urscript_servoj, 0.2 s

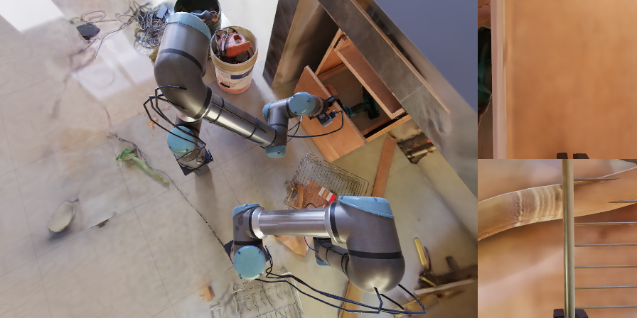R joints 61 -45 131 -176 -90 29, 440 -368 108, 0 0 -100, 85 53 0, 8. L joints 51 -78 119 -169 -65 -118, 632 80 504, 71 -3 -71, -71 3 -71, 7. Camera 44 -105 1309, 15 22 -96, 85 -52 1
servoj([1.0656, -0.7883, 2.2819, -3.0659, -1.5680, 0.5073]) # right
rq_move(233) # right
servoj([0.8979, -1.3698, 2.0719, -2.9473, -1.1346, -2.0529]) # left
rq_move(236) # left

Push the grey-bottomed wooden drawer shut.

rq_move(254) # right
servoj([0.9009, -1.3669, 2.0665, -2.9481, -1.1362, -2.0505]) # left
